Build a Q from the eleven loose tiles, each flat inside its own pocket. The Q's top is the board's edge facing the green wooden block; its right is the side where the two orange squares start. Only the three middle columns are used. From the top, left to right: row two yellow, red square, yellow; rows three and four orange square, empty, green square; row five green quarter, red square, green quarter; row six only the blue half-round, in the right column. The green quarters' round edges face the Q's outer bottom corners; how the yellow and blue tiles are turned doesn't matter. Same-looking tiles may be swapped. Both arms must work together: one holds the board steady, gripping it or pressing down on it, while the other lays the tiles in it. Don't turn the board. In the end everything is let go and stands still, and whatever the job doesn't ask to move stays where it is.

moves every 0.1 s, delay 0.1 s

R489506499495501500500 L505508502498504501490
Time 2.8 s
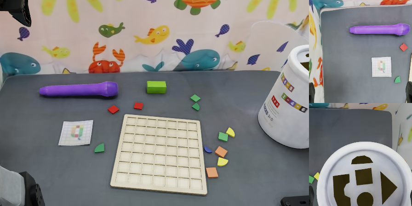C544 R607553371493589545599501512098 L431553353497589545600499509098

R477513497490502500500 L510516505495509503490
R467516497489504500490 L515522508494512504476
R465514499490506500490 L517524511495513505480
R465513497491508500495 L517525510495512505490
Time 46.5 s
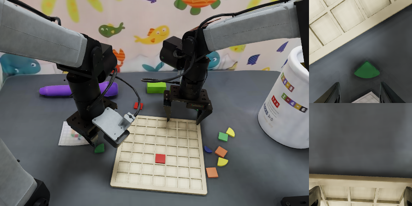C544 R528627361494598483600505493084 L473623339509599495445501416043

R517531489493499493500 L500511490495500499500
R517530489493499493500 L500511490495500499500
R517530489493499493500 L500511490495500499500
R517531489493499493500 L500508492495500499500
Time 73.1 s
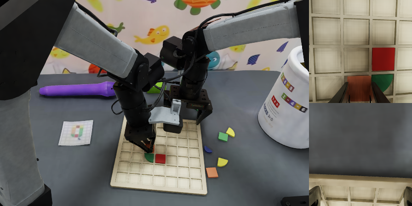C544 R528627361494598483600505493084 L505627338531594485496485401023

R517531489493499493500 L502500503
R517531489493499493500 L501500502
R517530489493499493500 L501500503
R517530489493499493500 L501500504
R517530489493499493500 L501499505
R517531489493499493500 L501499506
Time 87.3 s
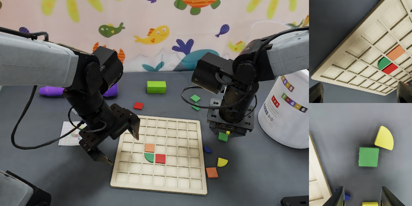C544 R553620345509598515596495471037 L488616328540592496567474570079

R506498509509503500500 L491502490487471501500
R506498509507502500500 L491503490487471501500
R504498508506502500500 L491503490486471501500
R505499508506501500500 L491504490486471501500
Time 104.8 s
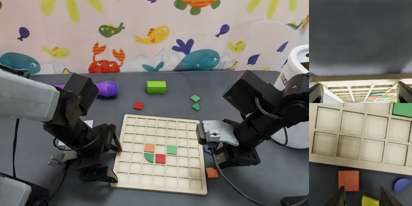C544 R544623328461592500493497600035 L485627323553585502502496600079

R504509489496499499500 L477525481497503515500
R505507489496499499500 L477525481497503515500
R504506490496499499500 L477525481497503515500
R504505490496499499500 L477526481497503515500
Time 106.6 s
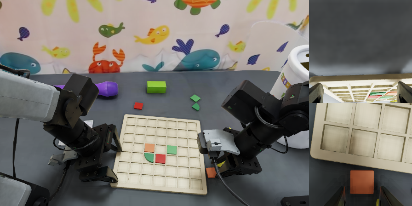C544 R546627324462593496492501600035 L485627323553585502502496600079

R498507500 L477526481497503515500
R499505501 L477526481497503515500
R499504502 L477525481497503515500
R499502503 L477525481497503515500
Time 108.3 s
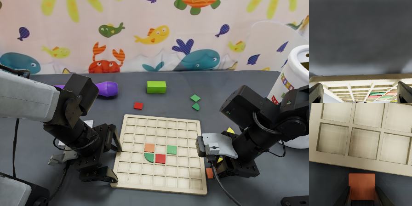C544 R545629324462592497492500600024 L485627323553585502502496600079

L477525481497503515500
R495484503502500504506 L477526481497503515500
R489469506504500507500 L477526481497503515500
R476465511501502503500 L477525481497503515500
R462465518499504499500 L477525481497503515500
R462473517498504497500 L477525481497503515500
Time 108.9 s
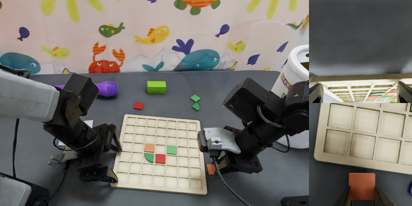C544 R543623325462592497493500600024 L485627323553585502502496600079

R463483516497505495500 L477526481497503515500
R461488517496506493500 L477526481497503515500
R455488519496506493500 L477525481497503515500
R453493521496507492500 L477525481497503515500
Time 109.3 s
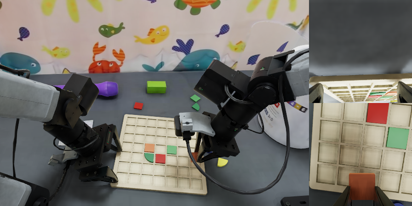C544 R532619329470595493497506600024 L485627323553585502502496600079

R456497521497507492500 L477526481497503515500
R461501520497507493500 L477525481497503515500
R474500513499505496500 L477525481497503515500
R478501513500504498500 L477526481497503515500
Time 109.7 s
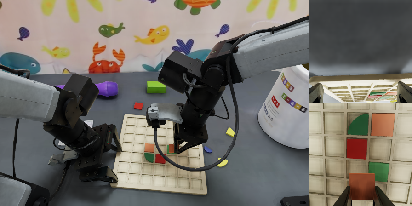C544 R520620335479597489505512599024 L485627323553585503502496600079

R482503512500503498500 L477526481497503515500
R482505513499502498500 L477525481497503515500
R485505512499502497500 L477525481497503515500
R488502511 L477526481497503515500
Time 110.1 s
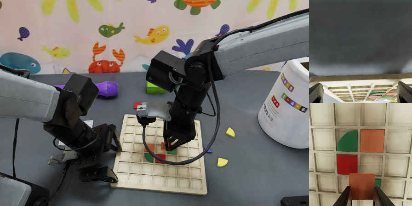C544 R516622337483598488507513599024 L485627323553585503502496600079

R488500510 L477526481497503515500
R489500510 L477526481497503515500
R489501511 L477526481497503515500
R490502512 L477526481497503515500
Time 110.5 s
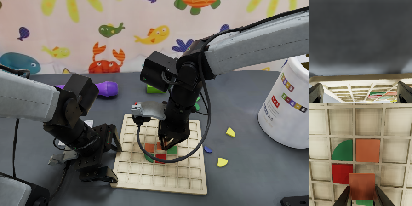C544 R514623338483598488507514599024 L485627323553585503502496600079

R490502513 L477525481497503515500
R492501512 L477525481497503515500
R494499510 L477525481497503515500
R495498509 L477526481497503515500
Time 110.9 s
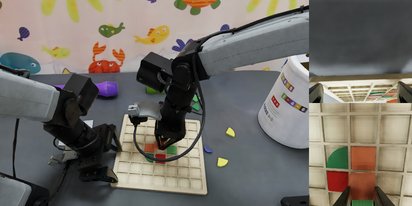C544 R513624339484598488507514599024 L485627323553585503502496600079

R495498509 L477526481497503515500
R495498509 L477526481497503515500
R496498508 L477526481497503515500
R497499507 L477526481497503515500
R498499504 L477526481497503515500
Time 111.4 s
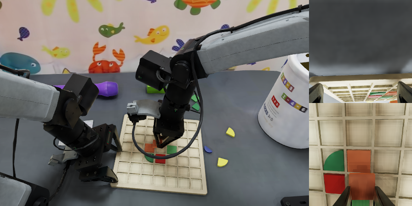C544 R512624340483598488508513599024 L485627323553585503502496600079

R499500502 L477525481497503515500
L477525481497503515500
L477526481497503515500
L477526481497503515500
R498503504 L477525481497503515500
R496505507 L477526481497503515500
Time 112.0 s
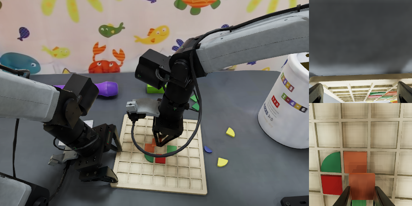C544 R511624341483598489508513599024 L485627323553585503502496600079

R495506508 L477525481497503515500
R496504506 L477525481497503515500
R495503504 L477526481497503515500
R495503504 L477526481497503515500
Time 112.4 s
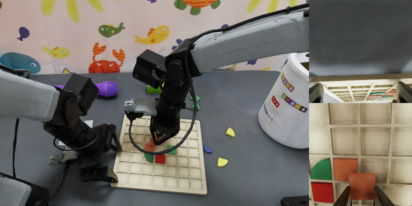C544 R509626344483598489509513599024 L485627323553585503502496600079

R496503504 L477525481497503515500
R497503504 L477526481497503515500
R496502504 L477526481497503515500
R497501503 L477525481497503515500
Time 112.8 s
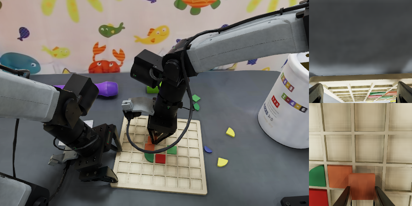C544 R508627345483598489509513599024 L485627323553585503502496600079

L477525481497503515500
L477526481497503515500
L477526481497503515500
L477526481497503515500
L477526481497503515500
L477526481497503515500
L477525481497503515500
R499500502 L477526481497503515500
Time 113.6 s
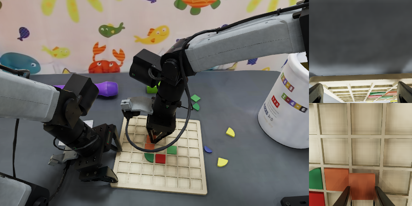C544 R508627346483598489508513599024 L485627323553585503502496600079

R497500504 L477526481497503515500
R497501505 L477526481497503515500
R497501504 L477525481497503515500
R498500502 L477525481497503515500
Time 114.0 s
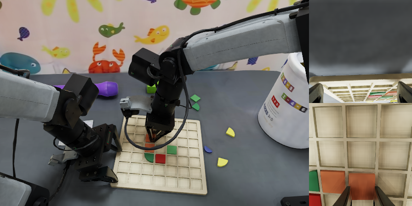C544 R507627347483598488508513599024 L485627323553585503502496600079

R498500502 L477526481497503515500
R499500502 L477526481497503515500
R499500502 L477526481497503515500
R499500502 L477526481497503515500
R499500502 L477525481497503515500
R499500502 L477525481497503515500
R499500502 L477526481497503515500
L477526481497503515500
L477526481497503515500
L477526481497503515500
L477526481497503515500
L477526481497503515500
R500500501501501500514 L477526481497503515500
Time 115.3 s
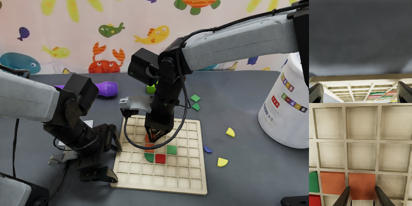C544 R507627347483598488508514599024 L485627323553585503502496600079

R500500501501501500511 L477525481497503515500
R501500500500500500505 L477526481497503515500
R500500497 L477526481497503515500
R500500496 L477526481497503515500
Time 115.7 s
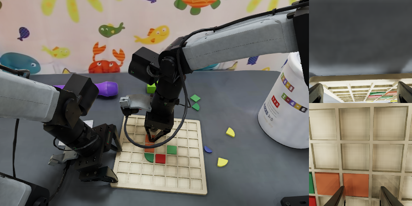C544 R507627348483598489508512599035 L485627323553585503502496600079

R500500496 L477526481497503515500
R498484498501500502500 L477525481497503515500
R496469499502500504500 L477526481497503515500
R491463512503501503500 L477526481497503515500
R485459526505502502500 L477526481497503515500
R485467528506502503500 L477526481497503515500
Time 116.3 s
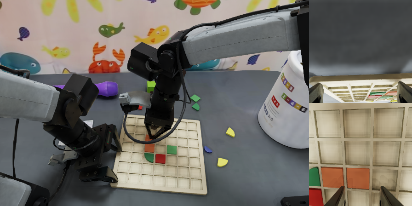C544 R506621349483598489509512599035 L485627323553585503502496600079

R489486533505503499500 L477526481497503515500
R493500533503503495500 L477525481497503515500
R490501539503503494500 L477526481497503515500
R490503542504503495500 L477526481497503515500
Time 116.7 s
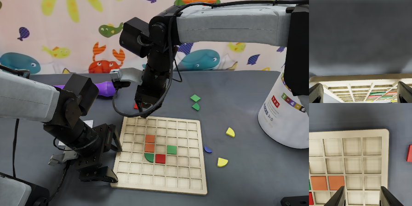C544 R500615360483598494513508599035 L485627323553585503502496600079

R489506541505503496500 L477526481497503515500
R493510536505502496500 L477526481497503515500
R497509522504501497500 L477526481497503515500
R501512513503500498500 L477526481497503515500
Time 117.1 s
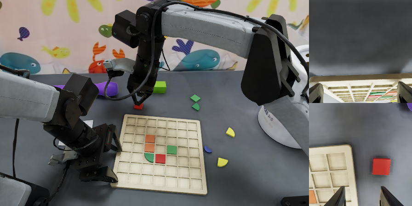C544 R496616372486599498517504598035 L485627323553585503502496600079

R503512508502500498500 L477526481497503515500
R503515508 L477526481497503515500
R506519506501500496500 L477526481497503515500
R507518504500500496500 L477526481497503515500
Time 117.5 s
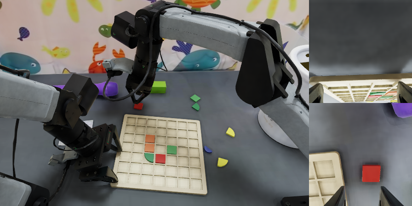C544 R495619376486599502518501598035 L485627323553585503502496600079

R508518501499500496500 L477526481497503515500
R508518500499500496500 L477526481497503515500
R510519500499500496500 L477526481497503515500
R509518501499500496500 L477526481497503515500
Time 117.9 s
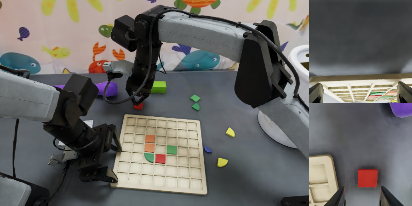C544 R495622377486599502518500598035 L485627323553585503502496600079

R510517500498500496500 L477526481497503515500
R508513500 L477526481497503515500
R508513499499499497500 L477525481497503515500
R508512498499499497500 L477526481497503515500
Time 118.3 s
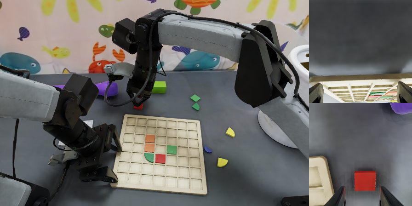C544 R495624377486599503519500598035 L485627323553585503502496600079

R508510497498499497500 L477526481497503515500
R507506498 L477526481497503515500
R506505499 L477526481497503515500
R506504498 L477525481497503515500
